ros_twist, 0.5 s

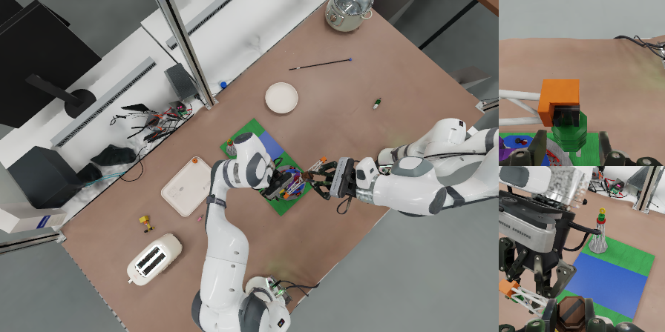R 303 -4 439, 58 30 -75, 47 -88 1, 26. L 314 110 299, -71 2 -70, 1 100 1, 47. Camera 409 205 1181, 10 -9 -99, -68 -74 0

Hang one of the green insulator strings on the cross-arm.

right_twist: {linear: {x: -0.001, y: -0.001, z: -0.003}, angular: {x: 0.00, y: 0.00, z: 0.01}}
right_gripper: {position: 0.066}
left_twist: {linear: {x: 0.059, y: 0.000, z: 0.059}, angular: {x: -0.01, y: 0.00, z: 0.00}}
left_gripper: {position: 0.058}
